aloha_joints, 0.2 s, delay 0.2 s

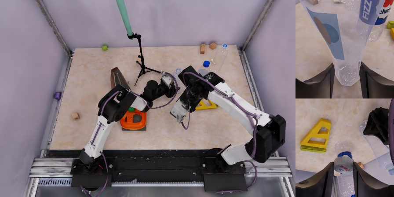R joints 36 82 75 -68 4 -107, 279 -162 189, 24 11 -96, 59 77 23, 29. L joints -40 136 71 60 16 2, 429 -118 60, 55 -83 -8, -83 -55 0, 38. Camera -170 12 966, 49 3 -87, 0 -100 -3
[-0.701, 2.367, 1.233, 1.050, 0.280, 0.032, 0.44, 0.625, 1.430, 1.316, -1.182, 0.069, -1.859, 0.33]

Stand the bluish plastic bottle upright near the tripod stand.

[-0.702, 2.375, 1.235, 1.039, 0.270, 0.021, 0.59, 0.583, 1.548, 1.193, -1.048, 0.041, -1.832, 0.00]
